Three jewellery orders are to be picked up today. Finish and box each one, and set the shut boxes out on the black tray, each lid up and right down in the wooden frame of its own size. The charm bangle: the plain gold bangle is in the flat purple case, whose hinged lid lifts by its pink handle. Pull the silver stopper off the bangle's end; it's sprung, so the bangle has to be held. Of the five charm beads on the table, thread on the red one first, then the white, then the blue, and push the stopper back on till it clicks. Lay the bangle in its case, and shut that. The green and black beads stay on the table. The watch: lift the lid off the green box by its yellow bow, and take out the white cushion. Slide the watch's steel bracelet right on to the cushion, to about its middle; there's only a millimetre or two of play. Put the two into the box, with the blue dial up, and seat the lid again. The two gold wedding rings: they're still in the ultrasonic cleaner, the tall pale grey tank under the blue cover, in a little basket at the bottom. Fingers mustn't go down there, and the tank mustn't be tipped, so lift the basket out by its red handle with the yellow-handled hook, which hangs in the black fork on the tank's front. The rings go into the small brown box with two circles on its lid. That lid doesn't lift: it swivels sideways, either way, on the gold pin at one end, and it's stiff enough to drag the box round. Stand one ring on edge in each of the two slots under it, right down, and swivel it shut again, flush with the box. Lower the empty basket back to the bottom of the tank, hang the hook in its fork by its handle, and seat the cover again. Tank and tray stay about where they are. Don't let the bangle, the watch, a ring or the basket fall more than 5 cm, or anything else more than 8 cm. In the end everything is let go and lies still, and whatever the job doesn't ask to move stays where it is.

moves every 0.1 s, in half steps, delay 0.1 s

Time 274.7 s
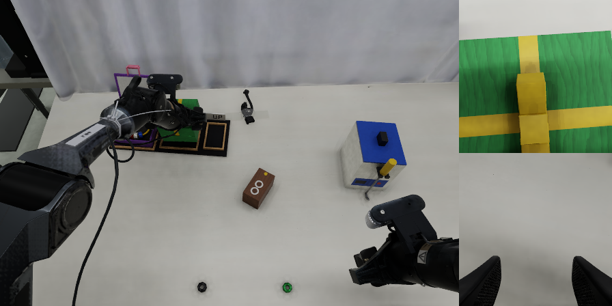C556 R564635287491594533596500526055 L471652377513586550599491490089

L496528494492500502490
L496520494494500502490
L496518494
L494518492
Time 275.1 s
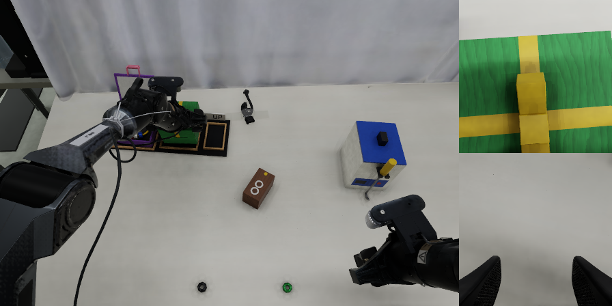C556 R564635287491594533596500526055 L471654377512586549599491490089

L490516491
L487516489
L485516487
L493516490492500506490
L502512496491502510490
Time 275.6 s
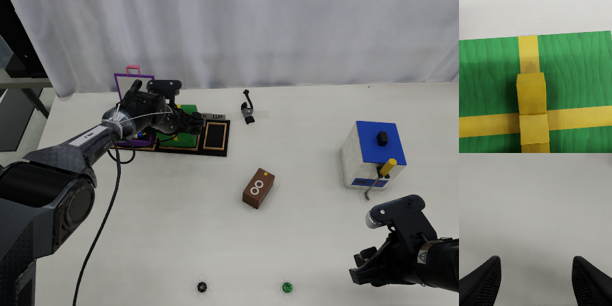C556 R564635287491594533596500526055 L470656376511587547599492491089

L504512498489502513490
L504518496487500515490
L504520492489500511490
L504516492490500507490
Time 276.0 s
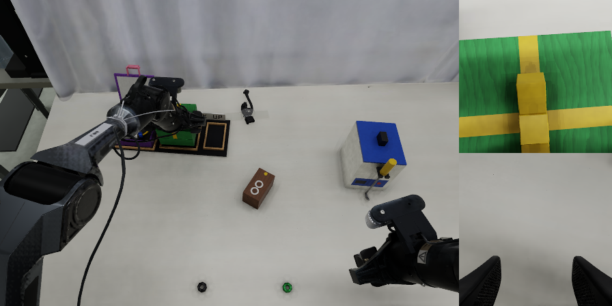C556 R564635287491594533596500526055 L469656377506589544600497491089

L504514492494500504490
L502512494
L504510494
L504512492
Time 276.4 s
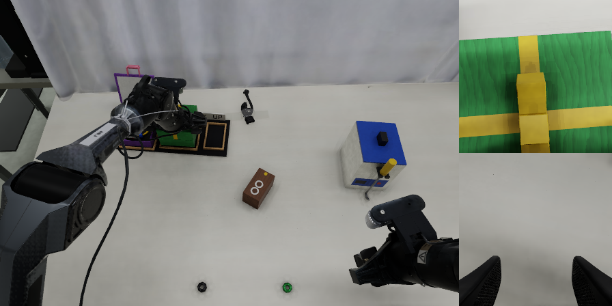C556 R564635287491594533596500526055 L469657376505590543600499491089

L504510494
L502510494
L500506496
hold
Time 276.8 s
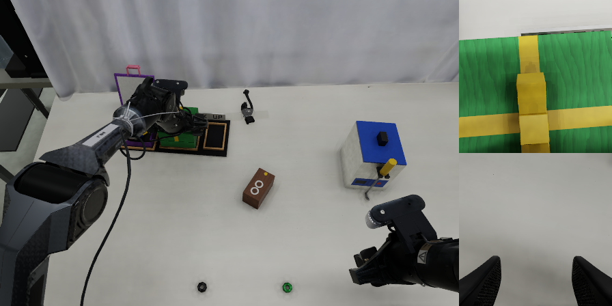C556 R564635287491594533596500526055 L470658376504591542600499491089

hold
L498500498498500500514
L500500498498500500510
L497480488498500500507
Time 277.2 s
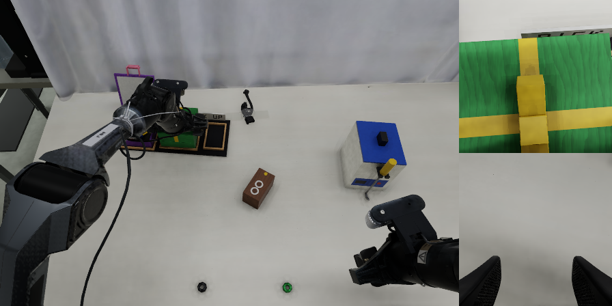C556 R564635287491594533596500526055 L470657376504591542600499491094

L497462476
L494438466
L492422460500502500500
L468420496516504497492
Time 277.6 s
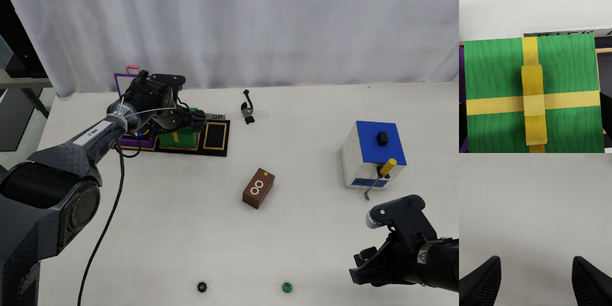C556 R564635287491594533596500526055 L469648373504590542600499491097

L441424529530508496492
L419428564542506494460
L402430585550504493460
L401428591554500493470
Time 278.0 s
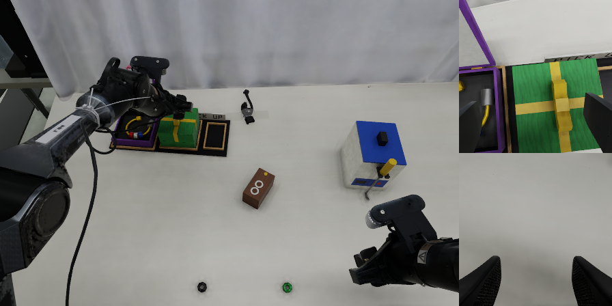C556 R564635287491594533596500526055 L461638378507583555599500488067

L403426591556496493489
L416432578550494493500
L425442566542492494500
L454466540526494497500
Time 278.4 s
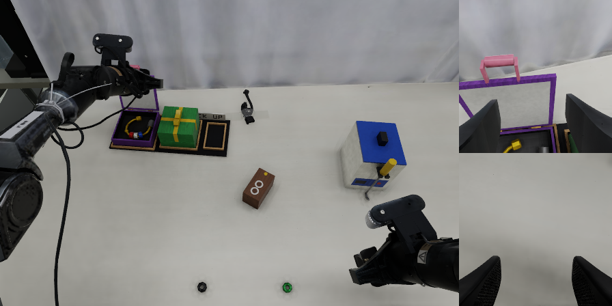C556 R564635287491594533596500526055 L446627392509564576599500489047

L475486523514496497500
L493502510506498498500
L496506506
L496506504
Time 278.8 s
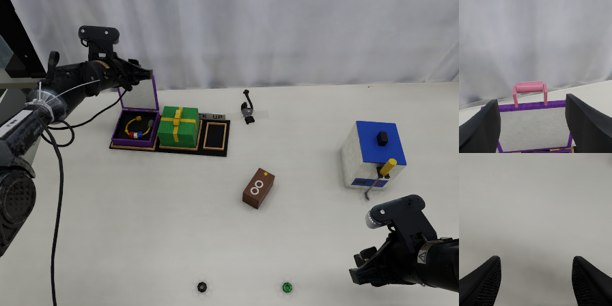C556 R564635287491594533596500526055 L442623395508558581600499491047

L494506504
L496506502
L498508502
L498506500
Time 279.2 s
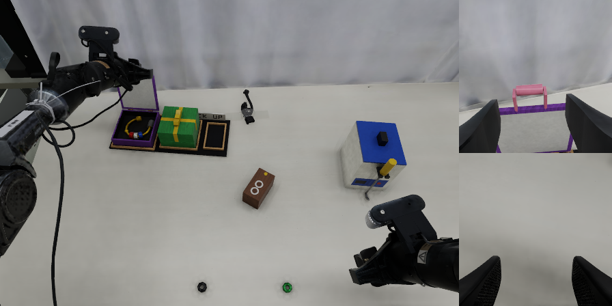C556 R564635287491594533596500526055 L442623396508557582600499491047

L500506498
hold
hold
hold
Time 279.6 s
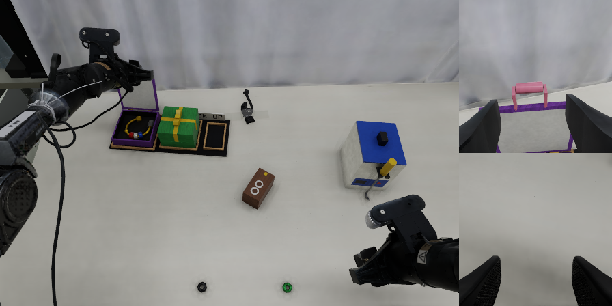C556 R564635287491594533596500526055 L442624396508557582600499491047

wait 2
L497510514
L494522530
L498526540
L500526540
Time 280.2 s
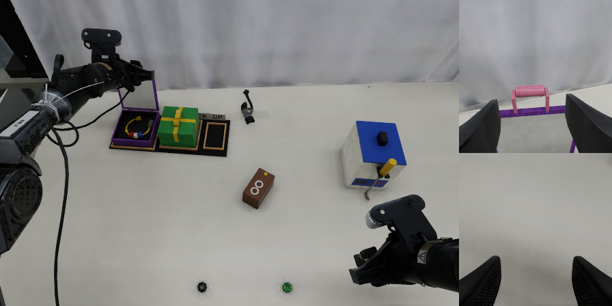C556 R564635287491594533596500526055 L442626399508557582600499491047

L501516524
L501508510
hold
hold
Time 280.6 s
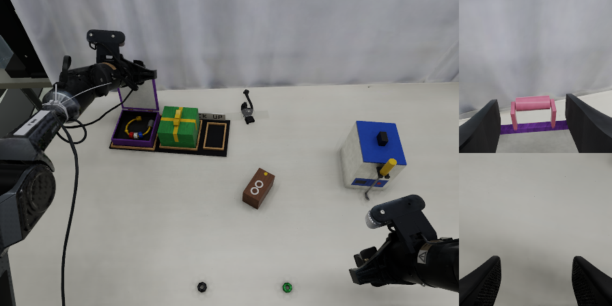C556 R564635287491594533596500526055 L442629403508556582600498491047

hold
hold
hold
hold
